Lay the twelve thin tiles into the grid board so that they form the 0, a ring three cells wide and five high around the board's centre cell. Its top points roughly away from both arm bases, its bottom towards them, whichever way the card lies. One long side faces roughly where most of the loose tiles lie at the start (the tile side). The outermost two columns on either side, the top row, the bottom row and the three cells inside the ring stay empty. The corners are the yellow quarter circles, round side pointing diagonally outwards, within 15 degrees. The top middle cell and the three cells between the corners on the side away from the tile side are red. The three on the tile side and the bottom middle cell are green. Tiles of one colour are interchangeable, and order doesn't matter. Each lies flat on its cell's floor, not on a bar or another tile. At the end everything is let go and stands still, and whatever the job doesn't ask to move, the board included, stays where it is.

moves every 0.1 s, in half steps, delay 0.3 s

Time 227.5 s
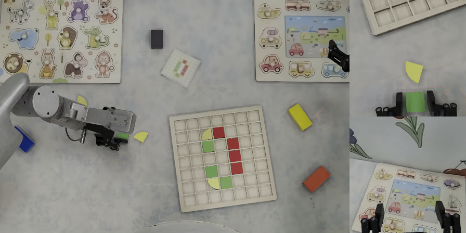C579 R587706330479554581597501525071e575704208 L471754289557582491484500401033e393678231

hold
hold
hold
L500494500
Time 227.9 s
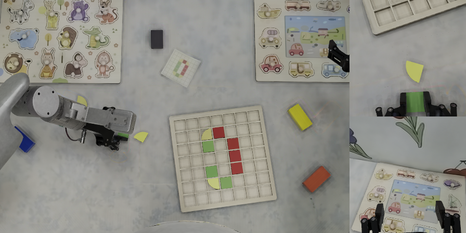C579 R587706330479554581597501525071e575704208 L471754290557582491484500401023e393678231

L500488500
L502490500
L502494502e495490507
L500496502e495490507
L498496502
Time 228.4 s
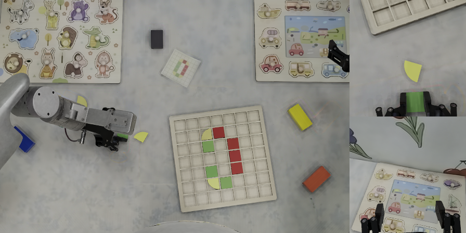C579 R587706330479554581597501525071e575704208 L470753289556582491484500401023e392677231

L502496502
L504496502
hold
hold
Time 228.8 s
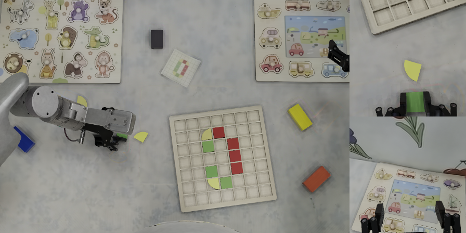C579 R587706330479554581597501525071e575704208 L470753289556582491484500401023e392676232

L506480499500502498500
L512462497
L545456489500506500500
L580458477500510500500
L619474465502506498500e532526533
L634490459502498500500e546538531
L640498454500486500500
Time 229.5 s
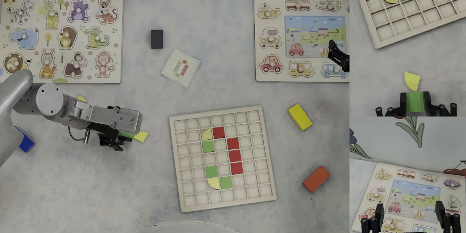C579 R587706330479554581597501525071e575704208 L479745287556582488481499402023e394678234

L642496456500474498500
L620508456498470498500
L602518460498470496500
L565532473498474498500
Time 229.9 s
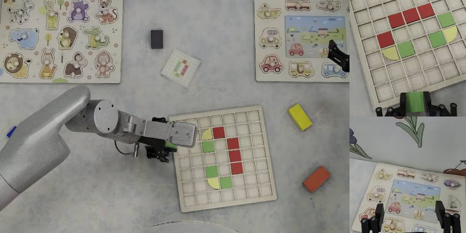C579 R587706330479554581597501525071e575704208 L506744281556583497493501400023e404687236

L541536475498482498500
L515532488498488500500
L507522491e515512476
L500510500
